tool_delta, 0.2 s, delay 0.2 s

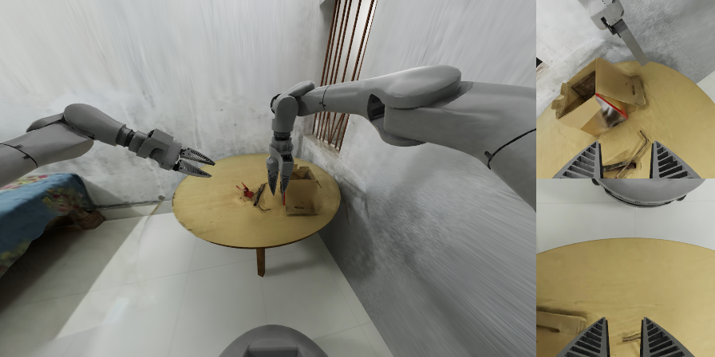R 42 369 538, -2 99 10, -98 0 -19, 30. L -232 260 534, 75 57 33, -10 59 -80, 45. Base. Head 0 30. Camera 621, 0 49 87, 100 0 0

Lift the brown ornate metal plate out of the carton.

R500500500500500500499 L500500500500500500501 B519496495
